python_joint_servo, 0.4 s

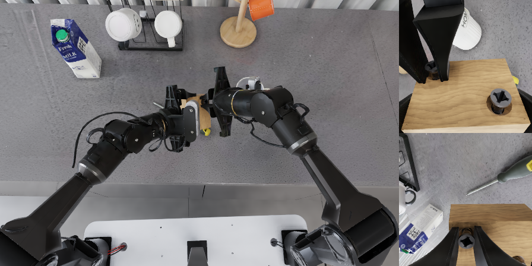R joints 28 96 -86 23 50 95, 361 -34 178, 40 53 -75, -85 -9 -52, 14. L joints -34 89 -70 -27 30 82, 337 8 158, 49 -59 -65, -82 -6 -57, 88. Camera 66 1 789, 33 -2 -94, -3 -100 1
right.servo_j([0.493, 1.671, -1.497, 0.396, 0.871, 1.654])
right.gripper.move(0.014)
left.servo_j([-0.597, 1.548, -1.217, -0.469, 0.521, 1.439])
left.gripper.move(0.088)

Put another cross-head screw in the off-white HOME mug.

right.servo_j([0.478, 1.616, -1.529, 0.378, 0.951, 1.675])
right.gripper.move(0.010)
left.servo_j([-0.561, 1.548, -1.206, -0.417, 0.455, 1.424])
left.gripper.move(0.047)
